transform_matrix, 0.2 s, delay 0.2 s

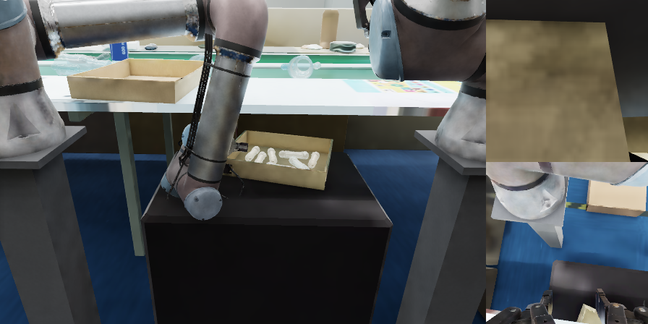R 205 -272 143, -15 -2 -99, -11 99 -1, 52. L 510 45 -200, 87 -25 -42, 27 96 0, 9. Camera -528 1 217, 91 1 -41, 2 -100 1
right matrix: -0.982 -0.114 -0.151 0.205 -0.111 0.994 -0.024 -0.272 0.153 -0.006 -0.988 0.143; gripper: 0.052
left matrix: -0.407 0.272 0.872 0.510 0.111 0.962 -0.248 0.045 -0.907 -0.005 -0.422 -0.200; gripper: 0.009

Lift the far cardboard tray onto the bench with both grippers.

right matrix: -0.982 -0.113 -0.152 0.194 -0.111 0.994 -0.023 -0.263 0.153 -0.005 -0.988 0.114
left matrix: -0.418 0.198 0.886 0.477 0.080 0.980 -0.182 0.055 -0.905 -0.005 -0.426 -0.196; gripper: 0.000
